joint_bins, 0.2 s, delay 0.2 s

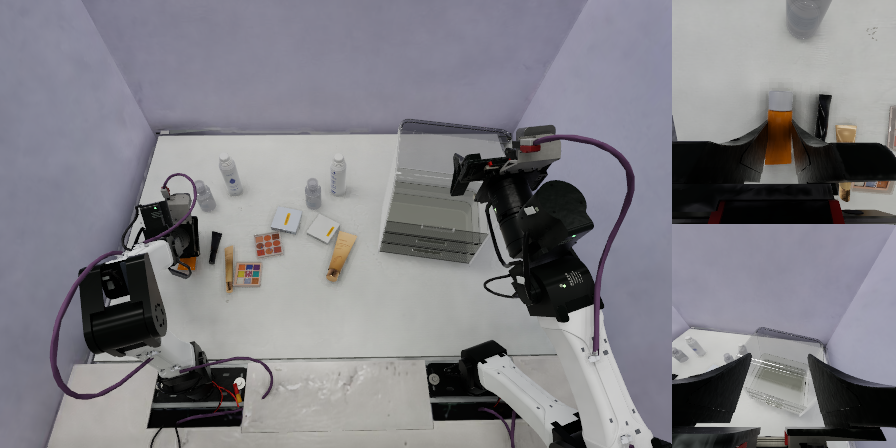R joints 18 47 68 -17 12 -3, 286 -248 438, 99 9 7, 9 -99 5, 86. L joints 15 91 40 1 8 10, 347 385 19, 65 5 -75, 5 -100 -3, 32. Camera -156 15 940, 52 -2 -85, -2 -100 1

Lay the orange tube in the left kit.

128 128 128 128 128 128 255 128 128 128 129 128 128 0
